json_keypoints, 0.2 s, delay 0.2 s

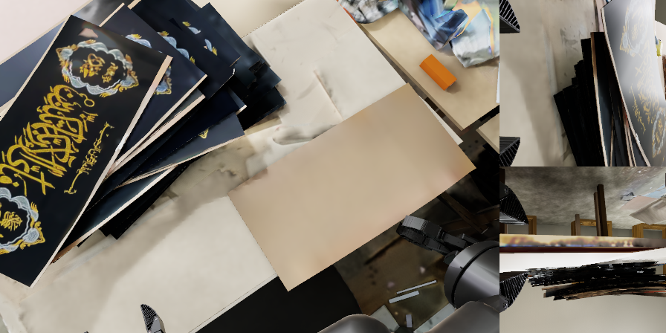R 87 -379 14, 88 45 -15, 17 -1 98, 52. L 276 233 138, 82 -11 -57, -14 -99 -2, 105. Camera 185 -15 1021, 21 -14 -97, -56 -83 0
{"right": {"points": [-18.2, -433.2, 31.7, 81.0, -378.3, -21.3, 93.4, -379.2, 49.2]}, "left": {"points": [177.7, 246.4, 205.7, 266.7, 171.4, 136.8, 284.6, 295.3, 138.7]}}

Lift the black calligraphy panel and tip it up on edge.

{"right": {"points": [-3.4, -435.3, 26.9, 96.9, -379.3, -22.5, 107.2, -380.5, 46.9]}}
